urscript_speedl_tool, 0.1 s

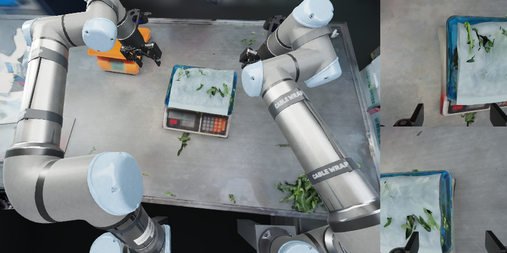R 198 639 467, -20 95 22, 95 24 -17, 80. L -197 640 506, 24 97 -5, 95 -25 -18, 80. Camera 942, -6 93 35, 100 6 0

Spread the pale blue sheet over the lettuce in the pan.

halt
